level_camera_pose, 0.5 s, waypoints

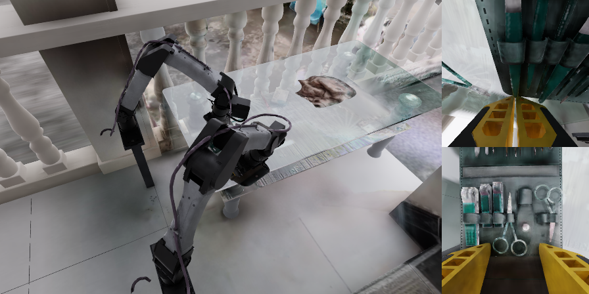R 81 775 578, -27 90 35, 79 0 62, 61. L -21 776 784, -13 93 36, -78 13 -61, 0. Camera 791, 0 76 65, 100 0 0
R520694394473590535579500562061 L495694446487593536422513439000

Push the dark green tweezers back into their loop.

R520695394472590533579502562060 L491693447489596526422507438000
